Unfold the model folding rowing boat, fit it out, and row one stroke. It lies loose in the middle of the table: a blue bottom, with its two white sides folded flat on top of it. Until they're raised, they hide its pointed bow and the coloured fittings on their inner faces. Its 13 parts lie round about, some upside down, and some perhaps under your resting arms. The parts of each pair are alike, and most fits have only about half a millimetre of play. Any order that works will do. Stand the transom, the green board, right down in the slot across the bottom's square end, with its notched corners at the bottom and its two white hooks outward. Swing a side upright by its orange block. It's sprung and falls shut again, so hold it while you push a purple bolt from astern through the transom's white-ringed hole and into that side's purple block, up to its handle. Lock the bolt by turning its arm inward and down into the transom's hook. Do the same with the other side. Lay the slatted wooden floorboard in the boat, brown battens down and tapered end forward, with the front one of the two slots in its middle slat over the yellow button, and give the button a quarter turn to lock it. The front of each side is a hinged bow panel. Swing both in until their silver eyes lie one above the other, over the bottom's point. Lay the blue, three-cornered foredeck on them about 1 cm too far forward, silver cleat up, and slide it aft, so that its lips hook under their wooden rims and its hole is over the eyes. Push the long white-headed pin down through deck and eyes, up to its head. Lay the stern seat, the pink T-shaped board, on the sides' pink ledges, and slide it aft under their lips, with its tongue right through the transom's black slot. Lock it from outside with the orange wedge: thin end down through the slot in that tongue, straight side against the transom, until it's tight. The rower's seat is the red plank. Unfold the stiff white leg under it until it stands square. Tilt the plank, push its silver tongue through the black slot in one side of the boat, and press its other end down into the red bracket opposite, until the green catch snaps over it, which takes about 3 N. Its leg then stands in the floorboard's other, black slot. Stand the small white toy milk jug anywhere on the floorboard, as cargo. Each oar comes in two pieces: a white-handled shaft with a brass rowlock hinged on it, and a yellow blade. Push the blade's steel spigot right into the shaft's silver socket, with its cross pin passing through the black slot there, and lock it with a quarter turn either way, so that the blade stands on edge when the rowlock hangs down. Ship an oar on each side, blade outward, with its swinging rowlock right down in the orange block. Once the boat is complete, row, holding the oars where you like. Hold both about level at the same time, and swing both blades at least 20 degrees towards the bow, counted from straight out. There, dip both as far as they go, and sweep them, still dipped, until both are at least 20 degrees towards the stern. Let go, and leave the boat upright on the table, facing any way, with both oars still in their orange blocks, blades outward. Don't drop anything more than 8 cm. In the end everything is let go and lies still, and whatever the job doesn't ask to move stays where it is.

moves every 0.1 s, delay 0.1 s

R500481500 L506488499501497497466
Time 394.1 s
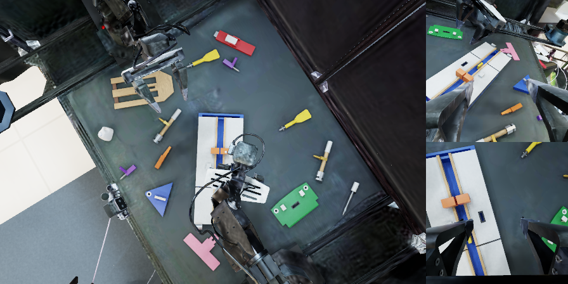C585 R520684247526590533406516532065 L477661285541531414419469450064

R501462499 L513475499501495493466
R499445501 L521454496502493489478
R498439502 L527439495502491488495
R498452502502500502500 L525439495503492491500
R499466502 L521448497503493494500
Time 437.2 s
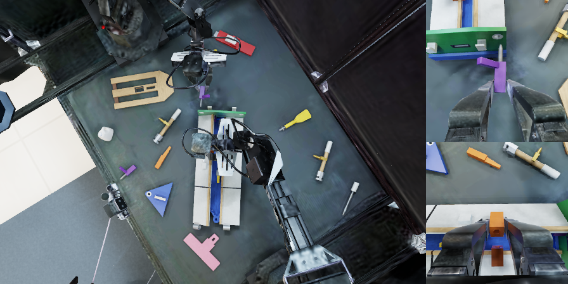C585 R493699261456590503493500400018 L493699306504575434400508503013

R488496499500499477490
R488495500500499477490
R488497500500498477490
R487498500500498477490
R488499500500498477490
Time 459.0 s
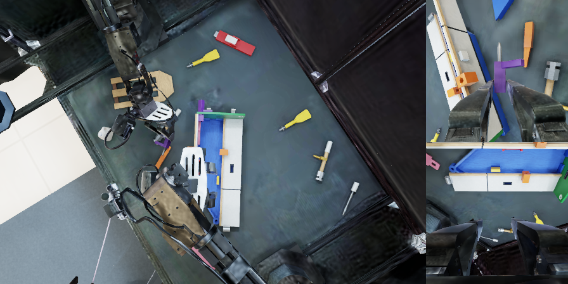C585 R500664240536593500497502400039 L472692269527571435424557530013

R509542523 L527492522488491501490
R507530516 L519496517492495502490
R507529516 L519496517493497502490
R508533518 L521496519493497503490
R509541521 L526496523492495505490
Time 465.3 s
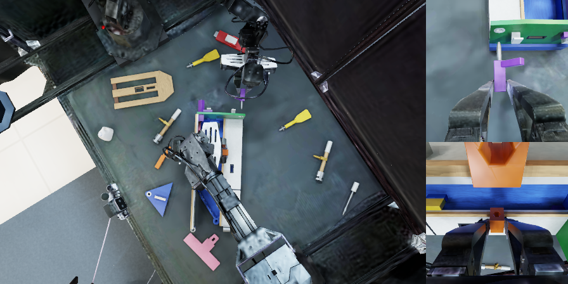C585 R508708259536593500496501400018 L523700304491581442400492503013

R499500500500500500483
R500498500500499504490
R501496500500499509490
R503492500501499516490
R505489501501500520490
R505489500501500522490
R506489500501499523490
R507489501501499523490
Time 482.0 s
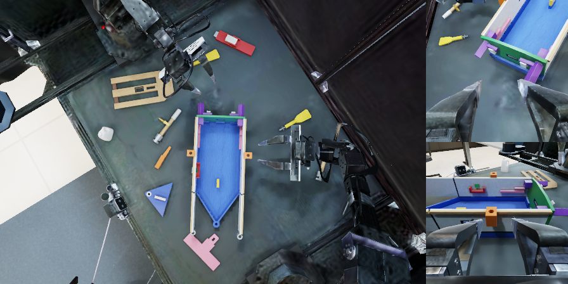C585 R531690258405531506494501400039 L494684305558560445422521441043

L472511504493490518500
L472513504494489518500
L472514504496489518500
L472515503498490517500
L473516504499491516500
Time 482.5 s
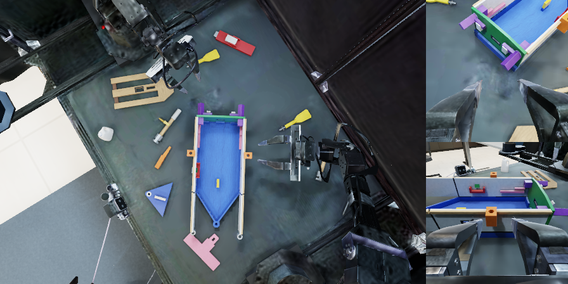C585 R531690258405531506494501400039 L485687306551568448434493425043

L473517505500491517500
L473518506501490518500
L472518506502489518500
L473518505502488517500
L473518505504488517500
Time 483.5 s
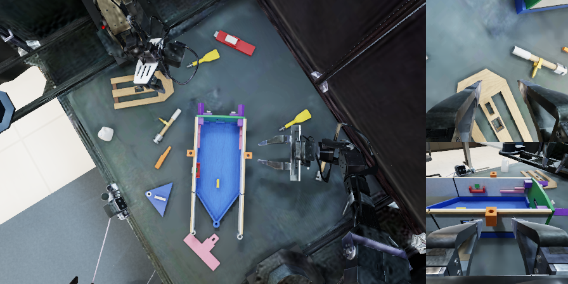C585 R531690258405531506494501400039 L461701312527592472487474404043

L475514504512488511500
L477514504513489509500
L483510503510493506500
L486507502509495504500
L487507503509495503500
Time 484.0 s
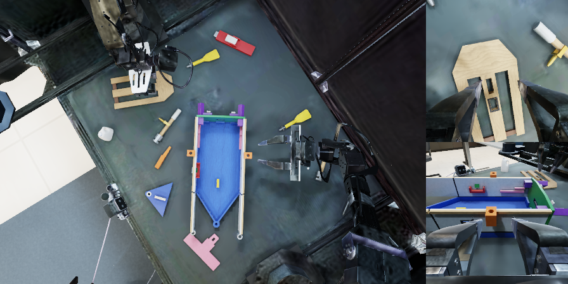C585 R531690258405531506494501400039 L453705313519597487506486401043

L487506503509496502500
L489505502508497502500
L491505502506498501500
L492504502506498501500
L491504503506498501500
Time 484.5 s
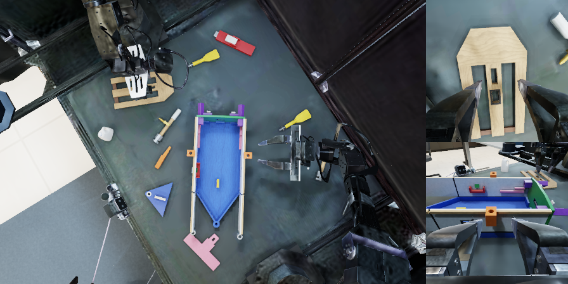C585 R531690258405531506494501400039 L448707314516599498517496402043

L491504503507498501500
L494503502505500500500
L497502501503502500500
L499501501502502500500
L499501501502502499500
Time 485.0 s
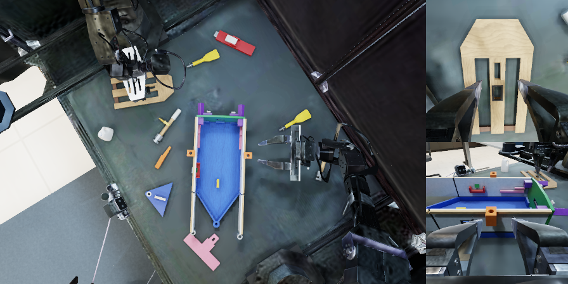C585 R531691258405531506494501400039 L447708314515599502520499402043

L499501502502502499500
L499501501502503499500
L499501501
hold
hold
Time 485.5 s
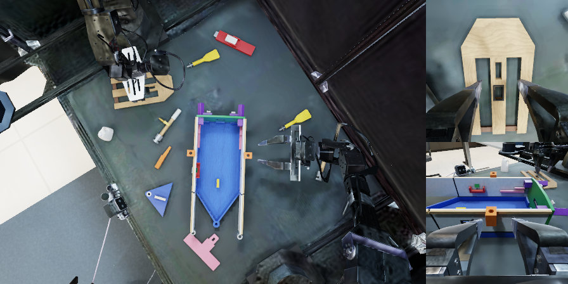C585 R531691258405531506494501400039 L446708315516599504519501402043

hold
L501507499
L502512500500500500500
L502515501
L502514503
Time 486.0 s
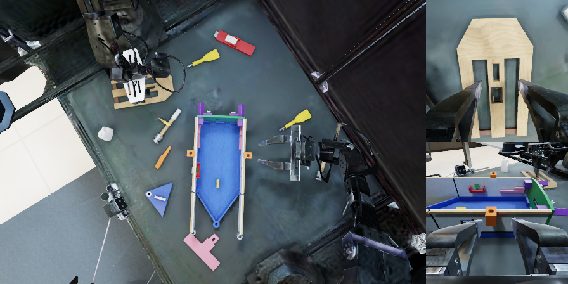C585 R531691258405531506494501400039 L447711313517599503516500401043

L502513505501498501500
L502510506
L502510507
L501510508
L501511507
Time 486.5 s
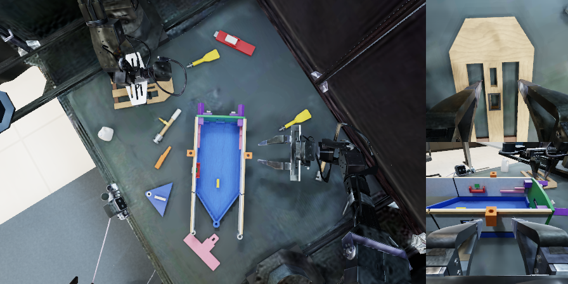C585 R531691258405531506494501400039 L447715313516599503516500401043

L502509507
L502507507
L502505508
L502504508
L502504509
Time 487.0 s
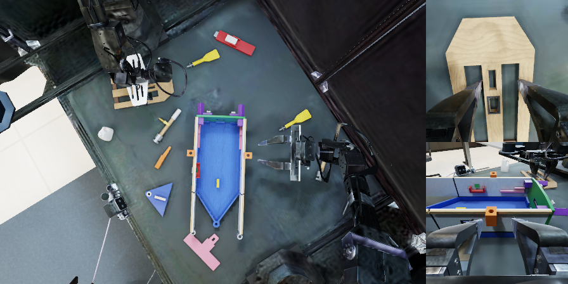C585 R531691258405531506494501400039 L447715312516599502516499401043

L501505509
L501505509
L501504509
L501504508
L501505509
L501504508
L501504508
L501504508
L502504508
L501504509
R503491489 L501504508501497500460
R505483477 L501504508501498500460
R506480473 L501505507501498501469
R507478470 L500503508501498501487
R507476467 L500502509
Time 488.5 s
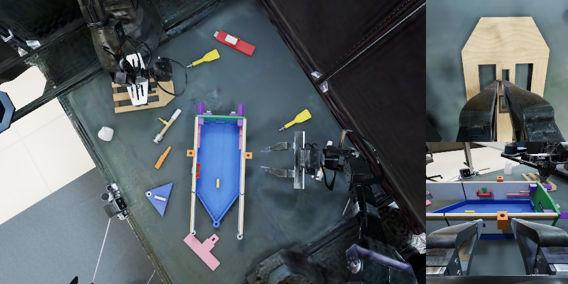C585 R532685251405531506494500400039 L447715313516599502517499401000

R505480472 L501502508
R504485478 L500503508
R502488480 L500503508
R502492486 L500503508
R500496491 L500503508
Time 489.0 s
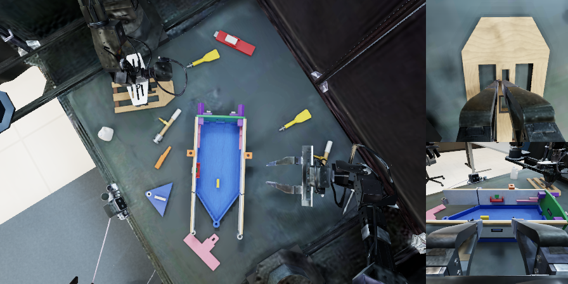C585 R534678243405531506494501400039 L447715313516599502517499402000

R500499495 L500495507
R500500496 L500488506
R499500496 L504475497500503500500
R499500497 L508466489499506500500
R500500498 L508472486498505499500
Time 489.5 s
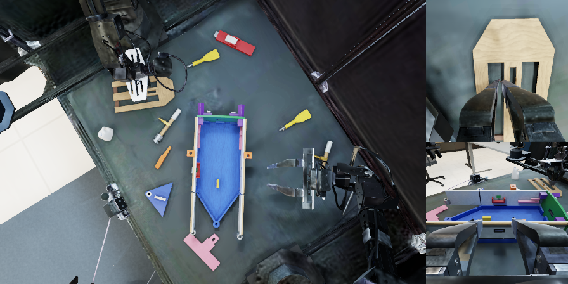C585 R534678242405531506494501400039 L448709315515599505514503401000

R500500499 L512473481498507499500
L515471476498511500500
L518468472498513500500
L520467471497514499500
L521467469497515499500
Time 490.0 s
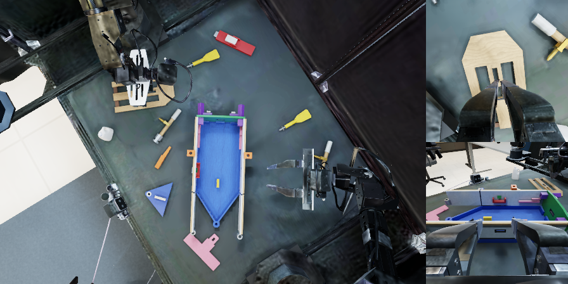C585 R534678242405531506494501400039 L455697307516599502494503400000

L520470470497513499500
L521471469498514499500
L521471468498515499500
L519474471497513499500
L521475470497514500500
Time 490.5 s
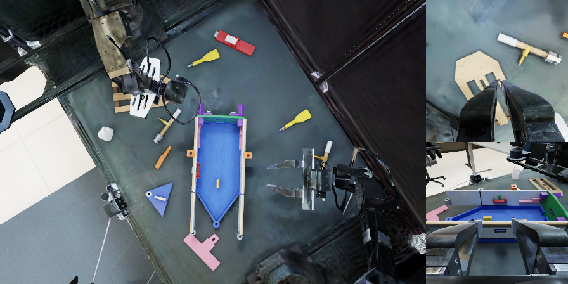C585 R534678242405531506494501400039 L462688298515599499473503404000

L523474467497516500500
L520478471497513499500
L521478470497514499500
L523477466497517499500
L520480472496513499500
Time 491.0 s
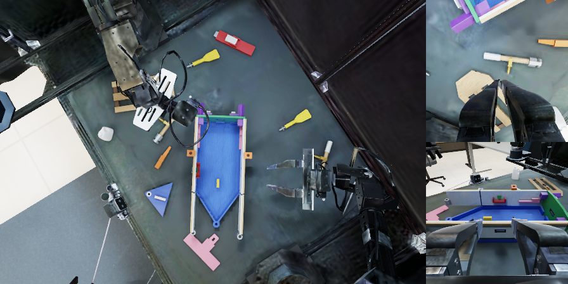C585 R534678242405531506494501400039 L470682287513599496450503414000

L521481471496513498500
L524481466496516498500
L519483472496513499500
L521485471496513499500
L524485467496517498500
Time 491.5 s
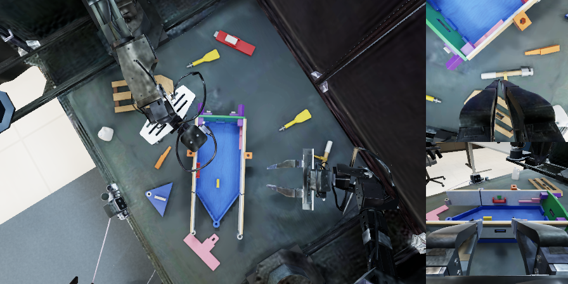C585 R534678242405531506494501400039 L478679277511599492432502427000

L520487473496513498500
L520488472496513499500
L524489467496517499500
L519488473496512498500
L521489472496512498500
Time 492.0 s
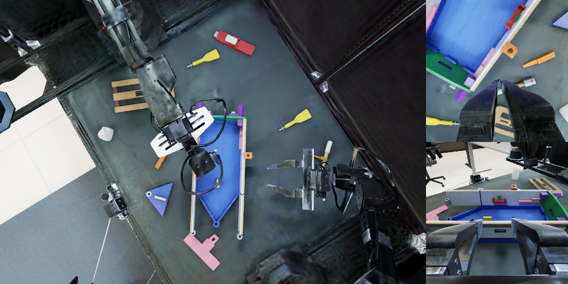C585 R534678242405531506494501400039 L487679266508599490416501445000

L523491467496517498500
L519491473496513498500
L520493472495513498500
L523495468495516498500
L519494473495513498500
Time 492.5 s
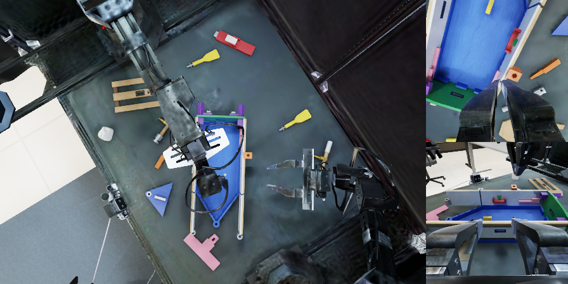C585 R534678242405531506494501400039 L494682256505599489406501467000

L520495473495512498500
L522497468495515498500
L519496473496513499500
L520498473496513498500
L522501470495515498500
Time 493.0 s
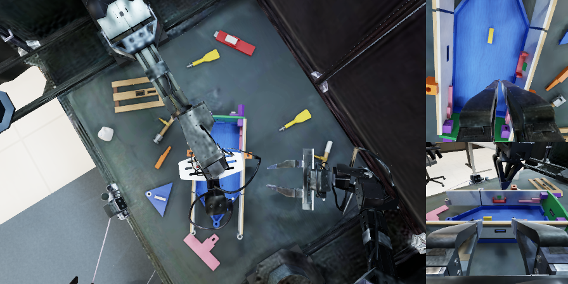C585 R534678242405531506494501400039 L502688246501599488401499488000

L519498473495512498500
L514499479495508498500
L511500482495507498500
L506504486495504498500
L503505490495501498500
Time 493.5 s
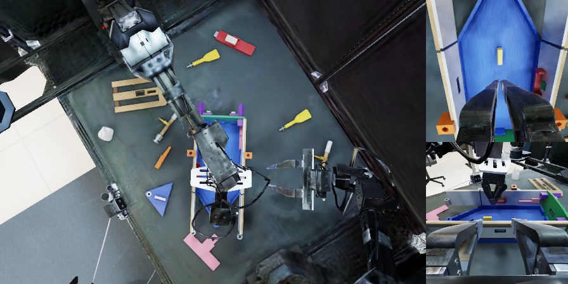C585 R534678242405531506494501400039 L506697239498599488400498502000

L501504492495500498500
L500505494496500498500
L500500494496500498500
L499498494496500498500
L499496494496501498500
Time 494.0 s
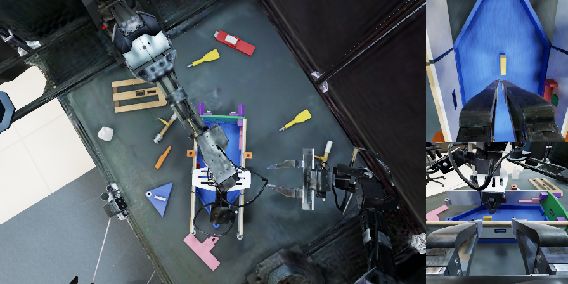C585 R534678242405531506494501400039 L507704239499599487400499502000

L498496494496501498500
L498495493496501498500
L498493492496500499500
L498492492496501499500
L498493492496501499500
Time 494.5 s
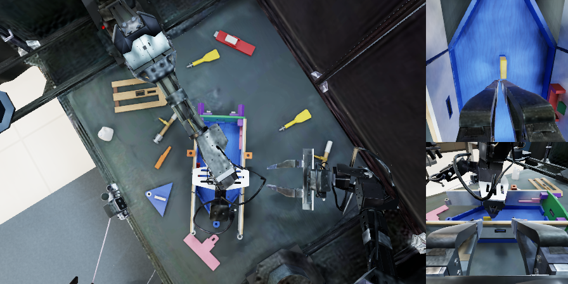C585 R534678242405531506494501400039 L506708239499599487400499502000

L498492492496500498500
L499490492497500498500
L499489493497500498500
L500489494497500499500
L500488493497500498500
L499488493497501498500
L499489493497500499500
L498490494497500499500
L499490494
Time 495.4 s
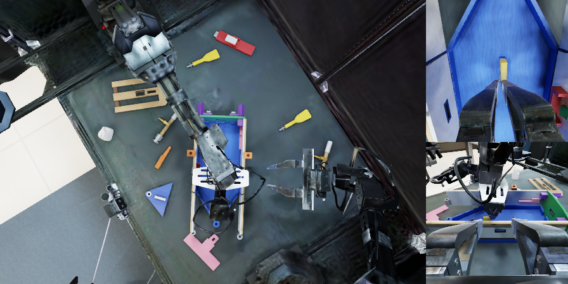C585 R534678242405531506494501400039 L506709239499599486400500502000

L499489495
L499490496
L501491498
L501494498
L501496499
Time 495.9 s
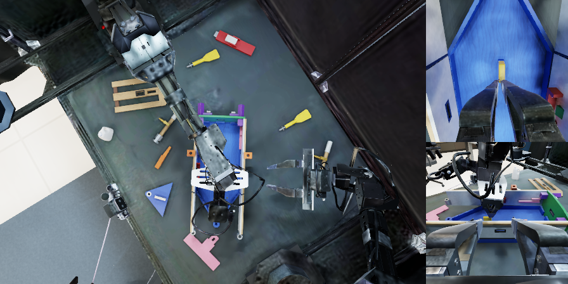C585 R534678242405531506494501400039 L506707238500599484400500502000

L501498499
L501498499
hold
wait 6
L496489506500497500540
L492478510500494500540
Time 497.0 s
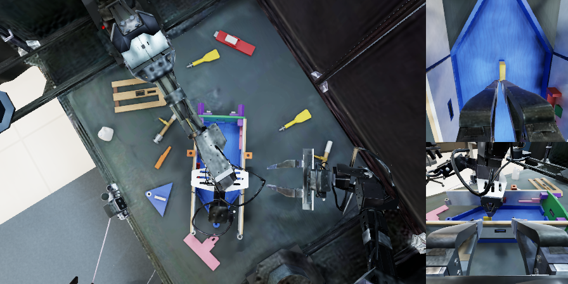C585 R534678242405531506494501400039 L506705238500599483400500501010

L485462519501489500535
L480456526502485500515
L474455530501483501500
L472458533501481501500
L472467535502480501500
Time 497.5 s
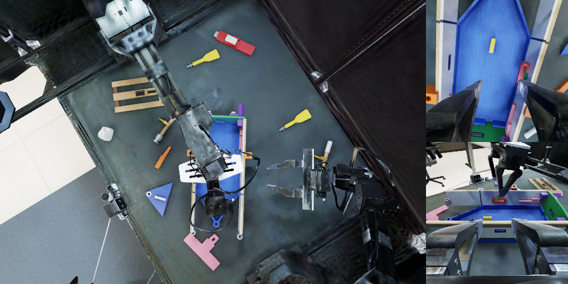C585 R534678242405531506494501400039 L498682249505598482404500472044

L472475536503480501500
L471487536503480501500
L472494537503480501500
L481502525503488500500
L482508524503488500500
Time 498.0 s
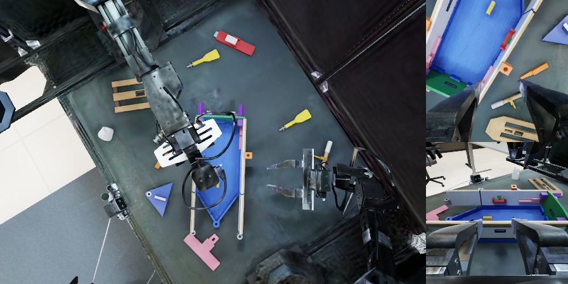C585 R534678242405531506494501400039 L488673261510598484415500447044

L479513529503484501500
L475518534503481501500
L474521534503480501500
L483520524503488501500
L483523524504489500500
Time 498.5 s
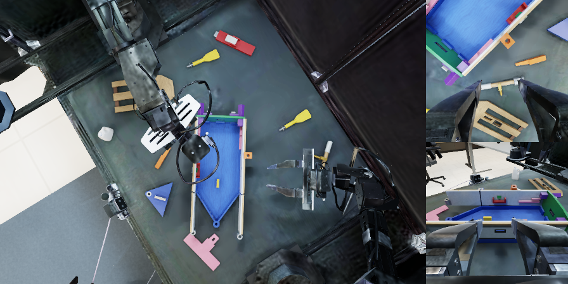C585 R534678242405531506494501400039 L478675272513598486433498426044

L481528528504485500500
L483525524504488501500
L483528524504489501500
L482532528504486501500
L483530526504488501500
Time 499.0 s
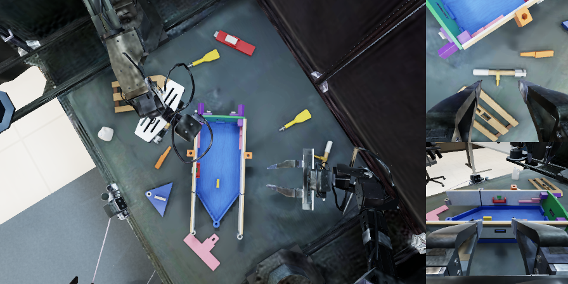C585 R534678242405531506494501400039 L470682283515598489454497411044

L482531527505488500500
L481534529505486500500
L483532526505489500500
L483533528505488501500
L481535531505486501500
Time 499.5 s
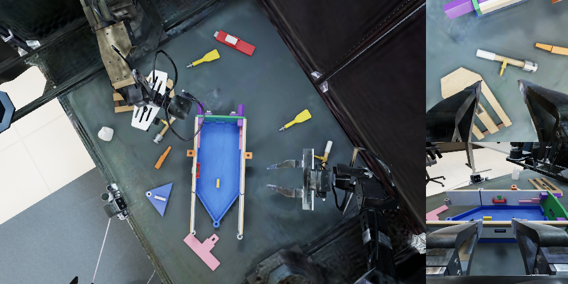C585 R534678242405531506494501400039 L463690291516598492473497404044

L483531528505488501500
L482532530505488501500
L481532532505487500500
L482530529506489500500
L484527528506491500500
